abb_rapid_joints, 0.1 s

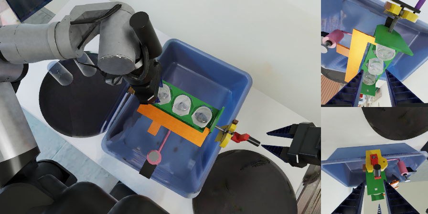R joints -87 -63 53 -59 -120 98 21, 440 -182 270, -10 50 -86, -99 -7 7, 39. L joints -112 82 -78 -105 119 80 -79, 372 154 295, 9 -20 -97, 90 43 -1, 47. Camera 190 22 935, 23 16 -96, 57 -82 0
T_ROB_R: MoveAbsJ [-87.2,-63.1,52.5,-58.9,-119.8,97.6,20.6], vmax, fine, tool0;
T_ROB_R: g_MoveTo 39.5;
T_ROB_L: MoveAbsJ [-111.6,81.5,-77.8,-105.4,118.8,80.1,-78.8], vmax, fine, tool0;
T_ROB_L: g_MoveTo 46.8;

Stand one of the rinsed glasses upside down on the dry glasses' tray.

T_ROB_R: g_MoveTo 39.7;
T_ROB_L: MoveAbsJ [-112.7,77.3,-79.7,-102.3,116.1,82.5,-83.0], vmax, fine, tool0;
T_ROB_L: g_MoveTo 60.0;
